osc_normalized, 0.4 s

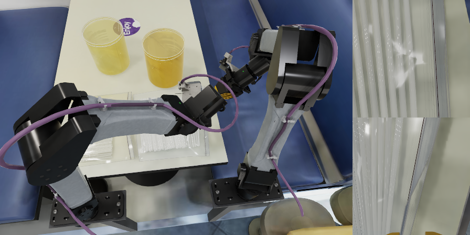R 307 -204 65, -6 67 -74, 8 -74 -67, 9. L 235 -110 81, 58 -24 -78, -14 -97 20, 30. Camera -122 -9 696, 49 -6 -87, -12 -99 0

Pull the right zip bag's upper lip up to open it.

[0.009, 0.030, -0.082, 0.070, 0.049, 0.026, 1.00, 0.000, -0.091, -0.124, 0.080, 0.033, 0.008, 0.36]
